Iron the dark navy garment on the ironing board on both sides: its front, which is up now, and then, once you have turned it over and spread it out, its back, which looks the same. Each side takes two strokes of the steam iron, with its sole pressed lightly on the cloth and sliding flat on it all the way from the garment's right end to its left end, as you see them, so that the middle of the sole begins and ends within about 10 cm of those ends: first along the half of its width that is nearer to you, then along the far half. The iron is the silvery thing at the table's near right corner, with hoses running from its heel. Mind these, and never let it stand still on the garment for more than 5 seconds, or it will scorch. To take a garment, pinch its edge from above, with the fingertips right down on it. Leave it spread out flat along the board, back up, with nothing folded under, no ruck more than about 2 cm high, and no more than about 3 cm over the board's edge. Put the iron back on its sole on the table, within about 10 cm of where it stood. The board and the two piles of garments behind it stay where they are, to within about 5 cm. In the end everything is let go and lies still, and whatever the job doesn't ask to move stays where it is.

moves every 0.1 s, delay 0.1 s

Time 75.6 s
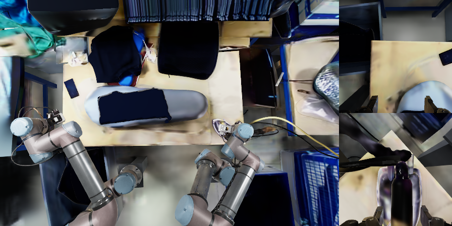C586 R594860246500600501434500425056 L352802252500600500498500600070

R500504500
R500504500
R500504500
R500504500
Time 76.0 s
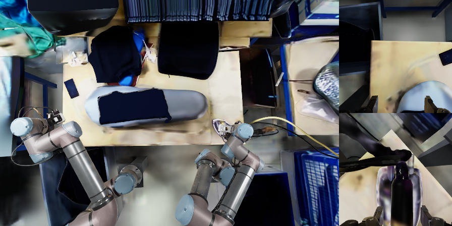C586 R594861246500600501434500425056 L352802252500600500498500600070

R500503500
hold
hold
hold
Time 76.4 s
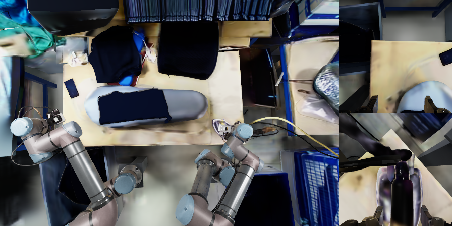C586 R594862246500600501434500425056 L352802252500600500498500600070

hold
hold
R500500500499500500460
R500500500500500500460
R500499500500500500460
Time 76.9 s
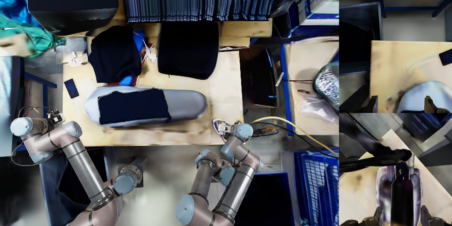C586 R594862246500600500434500425056 L352802252500600500498500600070

hold
R500499500500500500460
R500499500500500500466
R500499500500500500469
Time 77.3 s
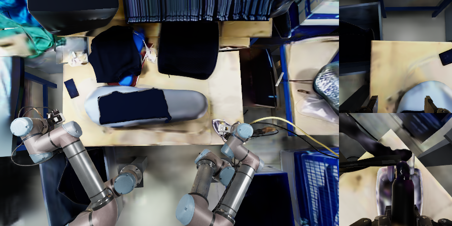C586 R594862246500600500434500425031 L352802252500600500498500600070

R500499501500500500469
R500499501500500500469
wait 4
R500493500
R500485500
R500466500
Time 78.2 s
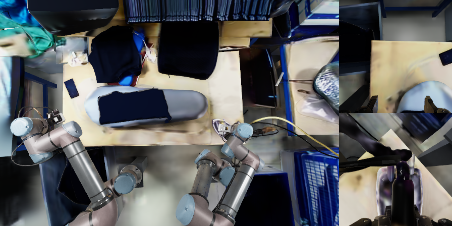C586 R594861246500600500434500425031 L352802252500600500498500600070

R500448500
R496433501500497500490
R492422501500495500490
R479419504500491500490
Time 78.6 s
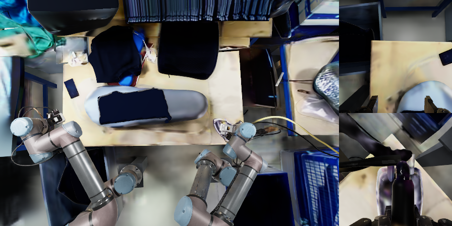C586 R594851247500600500434500425031 L352802252500600500498500600070

R468419506500487500490
R452426510500485500490
R440433513500483500490
R450452510500487500490
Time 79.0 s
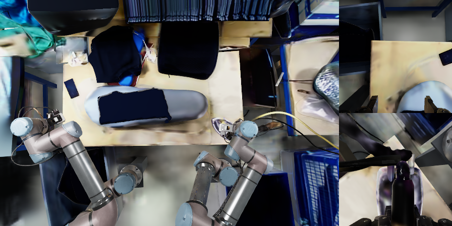C586 R587832248500600500442500419031 L352802252500600500498500600070

R444456512500486500490
R440458513500486500490
R451467511500489500490
R464477507500492500490
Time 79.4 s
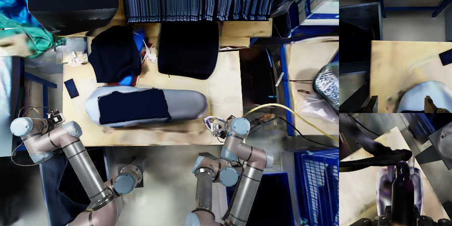C586 R574820252500600500452500412031 L352802252500600500498500600070

R479487504500495500490
R489494501
R495497500
R498499500
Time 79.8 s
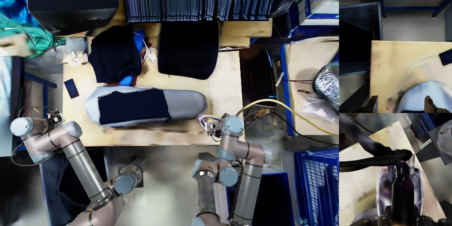C586 R567816253500600500457500410031 L352802252500600500498500600070

hold
hold
hold
hold
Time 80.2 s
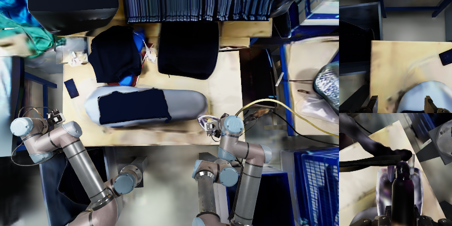C586 R567815253500600500457500410031 L352802252500600500498500600070

R497500503
R487500512
R470500525500498500490
R448502539501497500490
R422505549501495501490
R396511553501494501490
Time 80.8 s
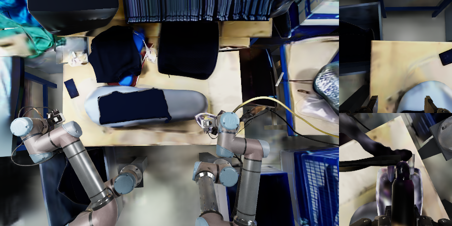C586 R561815258500600500458500409031 L352802252500600500498500600070

R372518550501494501490
R394517537501495501490
R383523527501495501490
R377528516501495501490
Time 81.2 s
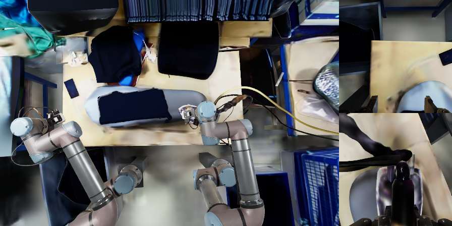C586 R539818269499600500462500407031 L352802252500600500498500600070

R402523509500496501490
R398526501500496501490
R407525495500497501490
R421522493
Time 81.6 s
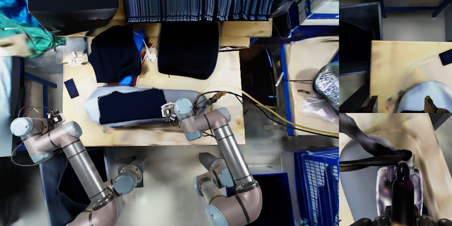C586 R510825273498600501466500406031 L352802252500600500498500600070

R443516493
R465510495
R481505497
R490502499
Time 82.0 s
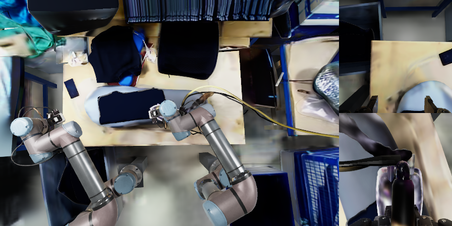C586 R495829272498600501467500406031 L352802252500600500498500600070

R496501500
hold
R502499501
R503499501
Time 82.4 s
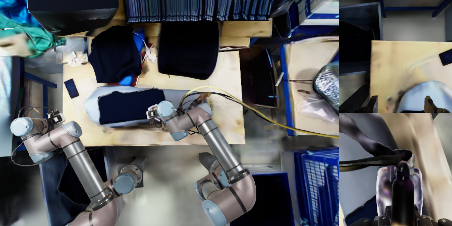C586 R492830272498600501467500405031 L352802252500600500498500600070

R503499501
R503501500
R503502500
R502504499
R501506499
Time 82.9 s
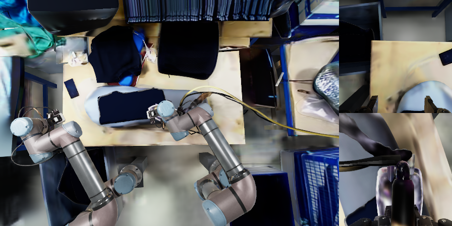C586 R493830272498600501467500405031 L352802252500600500498500600070

R500505499
R500505499
R500505499
R500506499
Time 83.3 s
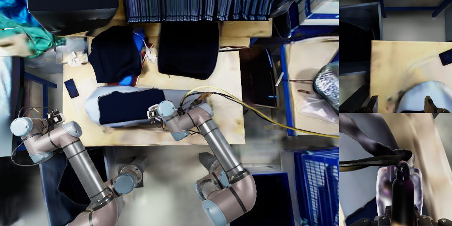C586 R493831272498600501467500405031 L352802252500600500498500600070

R500506499
R500506499
R500506499
R500506500
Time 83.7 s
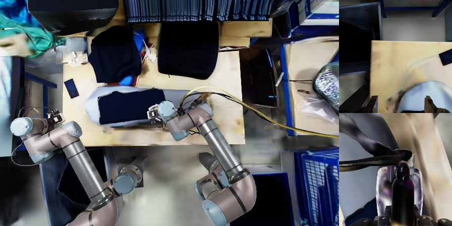C586 R493831272497600501467500405031 L352802252500600500498500600070

R500506500
R500506500
R500506499
R500506499
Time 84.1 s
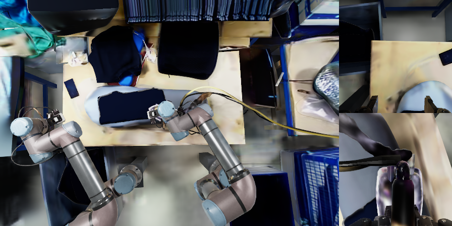C586 R493832272497600501467500405031 L352802252500600500498500600070

R500505499
R500504499
R500503499
R500503499
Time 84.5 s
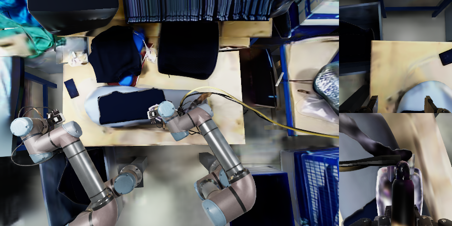C586 R493833272497600501467500405031 L352802252500600500498500600070

R500502499
R500502499
hold
hold
R495500500
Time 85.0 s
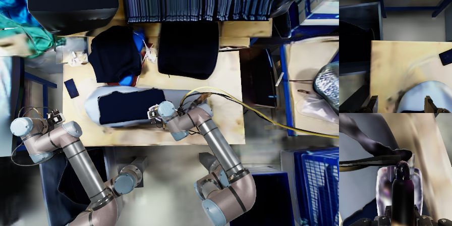C586 R493834272498600501467500405031 L352802252500600500498500600070

R491500500
R486500500
R481499500
R478499500
R476499499
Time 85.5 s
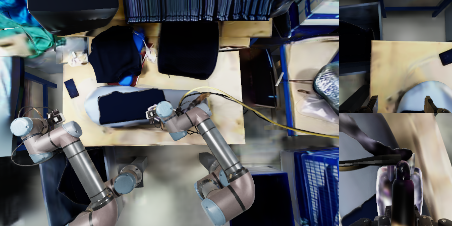C586 R491834272498600501467500406031 L352802252500600500498500600070

R475499499
R475500499500499501490
R474500499
R477500499
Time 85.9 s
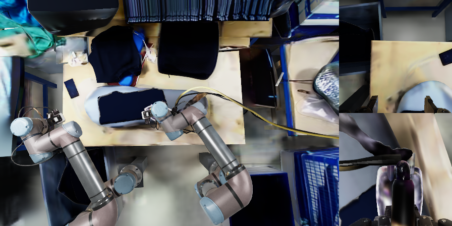C586 R485834272498600501467500405031 L352802252500600500498500600070

R476500499
R476500499
R475500499
R474500499
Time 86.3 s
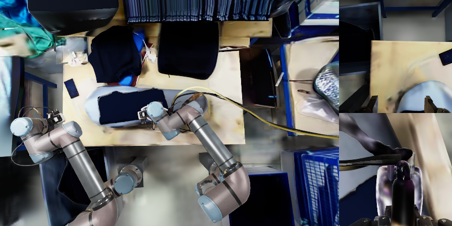C586 R480834272497600501468500405031 L352802252500600500498500600070

R474500499
R474500499
R474500498
R476500498
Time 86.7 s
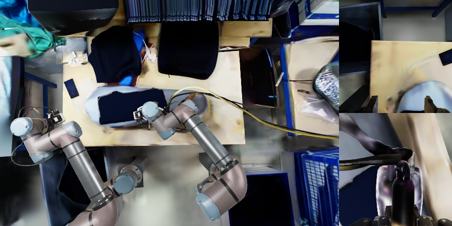C586 R474834272497600501468500405031 L352802252500600500498500600070

R476500498
R476500499500500501490
R475500499
R475500499
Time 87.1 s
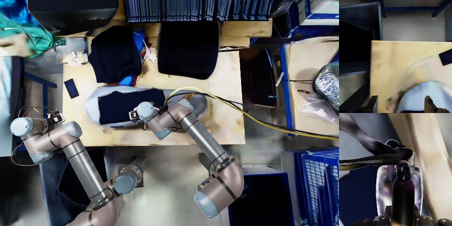C586 R469834271497600501468500405031 L352802252500600500498500600070

R474500499
R474500499
R474500499
R476500499
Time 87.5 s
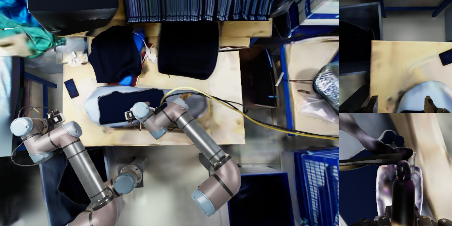C586 R463834271496600502468500405031 L352802252500600500498500600070

R476500498
R476500498
R475500498
R475500498500500501490
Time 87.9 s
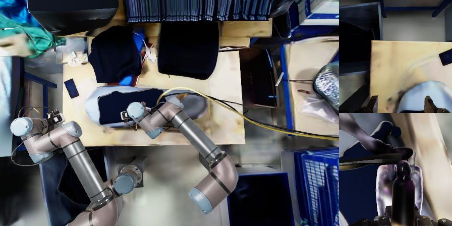C586 R457834271496600502468500405031 L352802252500600500498500600070

R474500499
R474500499
R474500499
R477500499
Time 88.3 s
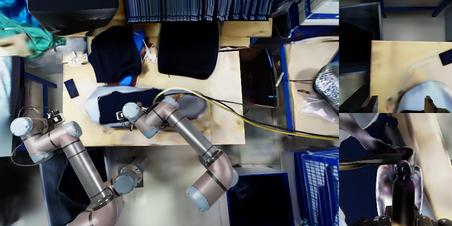C586 R451834271496600502468500405031 L352802252500600500498500600070

R477500499
R476500499
R475500499
R475500498
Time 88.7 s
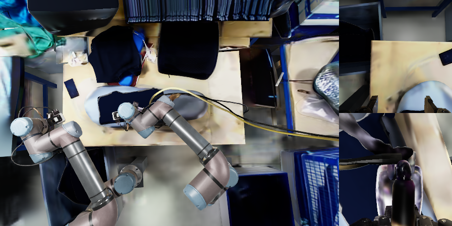C586 R445834271496600502468500405031 L352802252500600500498500600070

R474500498
R474500498500500501490
R474500499
R477500499
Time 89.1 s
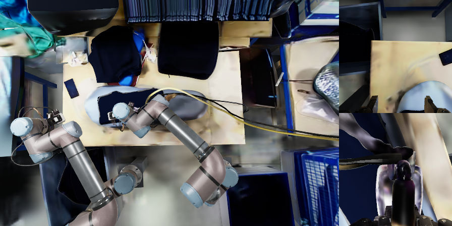C586 R439834271495600502468500405031 L352802252500600500498500600070

R477500499
R476500499
R476500499
R475500499
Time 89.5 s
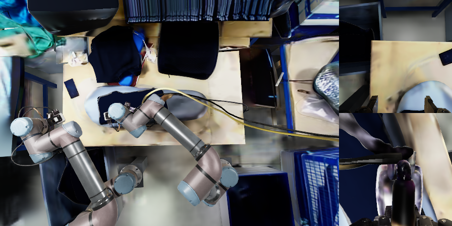C586 R434834271495600502468500405031 L352802252500600500498500600070

R474500499
R474500499
R474500498500500501490
R477500499
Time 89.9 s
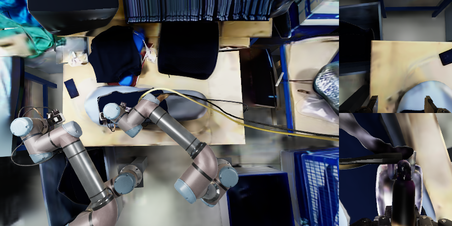C586 R428834271495600502468500405031 L352802252500600500498500600070

R477500498
R476500499
R475500499
R475500499
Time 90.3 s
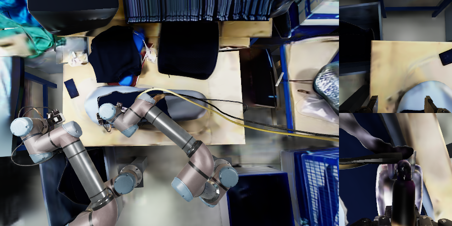C586 R423834271494600502467500405031 L352802252500600500498500600070

R474500499
R474500498
R474500498
R477500498
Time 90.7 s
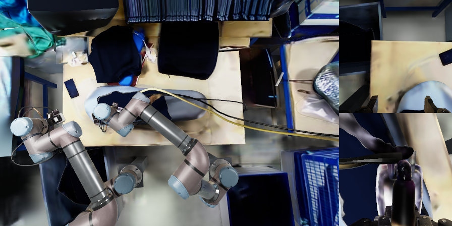C586 R416834270494600502467500405031 L352802252500600500498500600070

R477500499500499501490
R477500499
R476500499
R475500499
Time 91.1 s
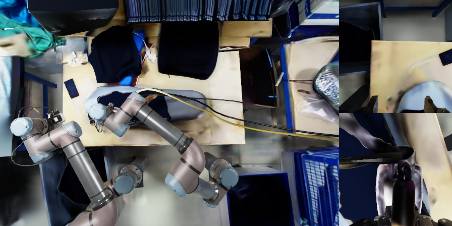C586 R411834270494600502468500405031 L352802252500600500498500600070

R475500499
R476499499
R478499499
R480499499
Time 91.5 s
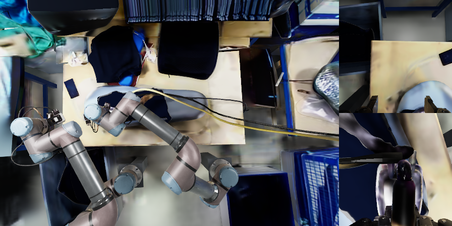C586 R405834270493600502468500405031 L352802252500600500498500600070

R482500499
R486500499
R489496499
R490492499
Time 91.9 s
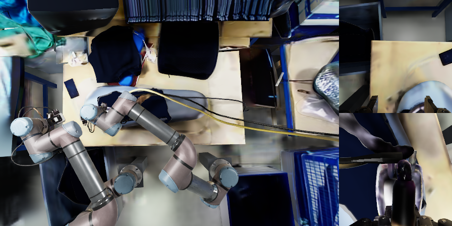C586 R401834270493600502468500405031 L352802252500600500498500600070

R495481499
R499470499
R501472500
R501478500
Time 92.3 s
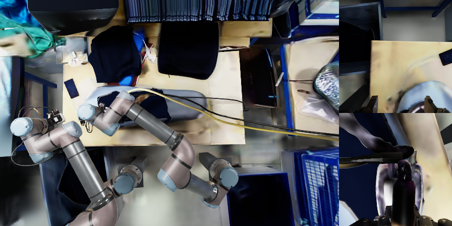C586 R399832270494600502468500405031 L352802252500600500498500600070

R501486501
R501492501
R500494501
R500496501
